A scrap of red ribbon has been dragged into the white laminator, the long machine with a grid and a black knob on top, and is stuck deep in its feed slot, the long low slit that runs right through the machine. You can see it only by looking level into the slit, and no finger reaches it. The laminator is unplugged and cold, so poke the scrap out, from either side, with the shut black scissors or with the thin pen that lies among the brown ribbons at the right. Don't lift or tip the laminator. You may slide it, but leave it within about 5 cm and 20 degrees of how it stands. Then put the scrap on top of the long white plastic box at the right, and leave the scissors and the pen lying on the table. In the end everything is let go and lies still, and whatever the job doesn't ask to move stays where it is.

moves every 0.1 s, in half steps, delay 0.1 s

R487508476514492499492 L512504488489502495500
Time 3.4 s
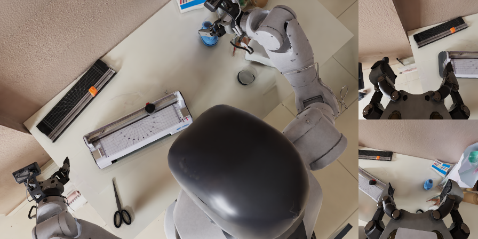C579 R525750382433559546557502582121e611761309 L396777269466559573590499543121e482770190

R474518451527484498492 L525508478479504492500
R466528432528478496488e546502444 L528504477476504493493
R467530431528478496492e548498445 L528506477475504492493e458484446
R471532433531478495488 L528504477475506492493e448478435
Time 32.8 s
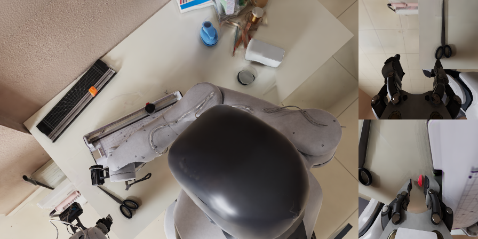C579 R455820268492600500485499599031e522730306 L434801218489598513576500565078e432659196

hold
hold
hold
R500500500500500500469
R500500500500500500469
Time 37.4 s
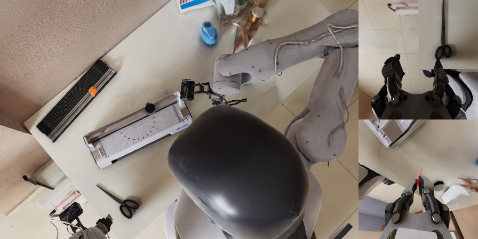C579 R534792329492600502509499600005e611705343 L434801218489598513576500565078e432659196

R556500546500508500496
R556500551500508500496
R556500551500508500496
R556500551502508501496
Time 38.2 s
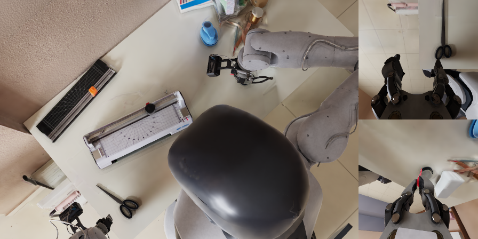C579 R557792347492600502516500599005e633708327 L434801218489598513576500565078e432659196

R555498552503508499496
R556500551503508499496
R554500550500508500496
R556504551500508500496
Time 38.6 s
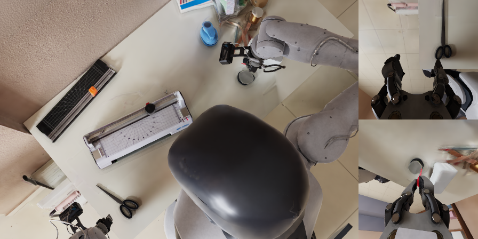C579 R567792357493600502520499598005e639709321 L434801218489598513576500565078e432659196

R554506550502506501496
R554512550502506501496
R550516545e505488496
R534514528e500486500
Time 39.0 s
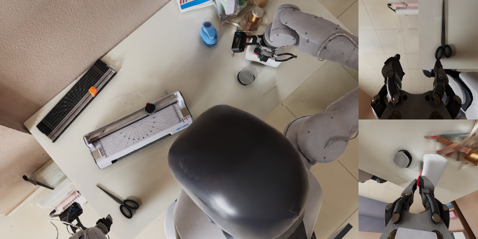C579 R578794367492600503524499597005e641709318 L434801218489598513576500565078e432659196

R529518518
R525520517
R523518519501502498496
R518514513
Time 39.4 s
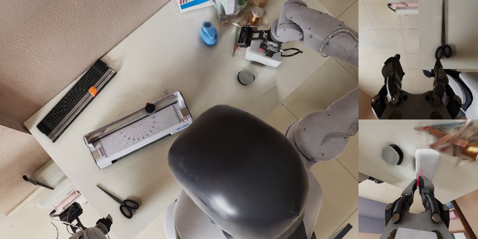C579 R583797371492600504525499597005e641708318 L434801218489598513576500565078e432659196

R512514507
R509516505
R509516505
R507514504
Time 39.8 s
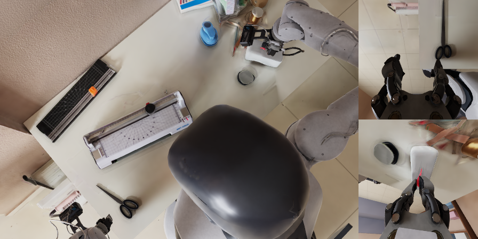C579 R585799373492600504525498597005e641708318 L434801218489598513576500565078e432659196

R507512504
R508512502
R507512504
R503510502
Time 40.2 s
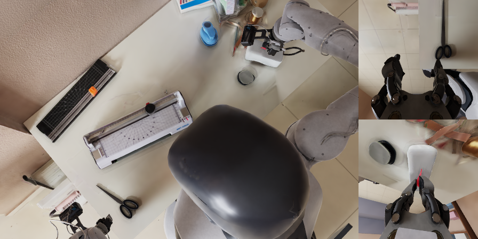C579 R586801374492600504525498597005e641708319 L434801218489598513576500565078e432659196

R503506499
R503504499
hold
hold
R503502499498500499520
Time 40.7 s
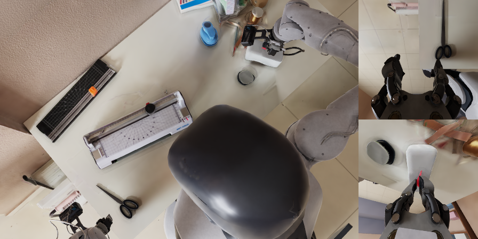C579 R587802374493600504525498597005e641708319 L434801218489598513576500565078e432659196

R500502500498500499520
R500500500500500500514
hold
hold
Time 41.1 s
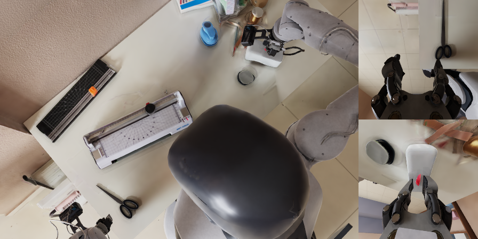C579 R587802374493600503525499597023e640708319 L434801218489598513576500565078e432659196

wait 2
R499472497500500500507
R499444497500500500507
R497426501
R499426497
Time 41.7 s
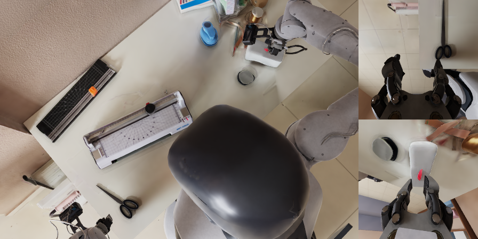C579 R587795373494600502525499597029e642708317 L434801218489598513576500565078e432659196

R499426494
R499426494
R498454499
R498484503e502488497
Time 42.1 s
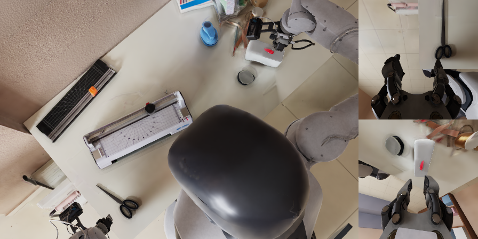C579 R588782371493600503525499597030e644708313 L434801218489598513576500565078e432659196

Re499488502
hold
hold
hold
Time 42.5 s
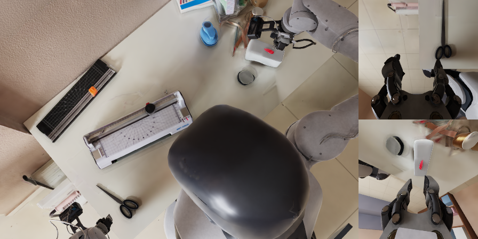C579 R588781371493600503525499597030e645706313 L434801218489598513576500565078e432659196

hold
hold
hold
hold
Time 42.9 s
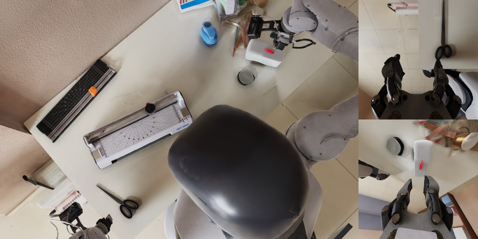C579 R588781371493600503525499597030e645707313 L434801218489598513576500565078e432659196

hold
hold
hold
hold
